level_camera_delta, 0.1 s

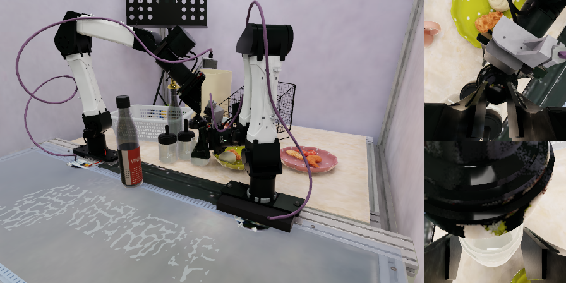R -42 332 830, -83 24 50, 52 1 86, 65. L -41 188 830, 70 71 2, 2 1 -100, 20. Camera 383, 0 34 94, 100 0 0

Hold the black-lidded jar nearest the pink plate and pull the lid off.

R500501498500499501459 L500500500500500500480
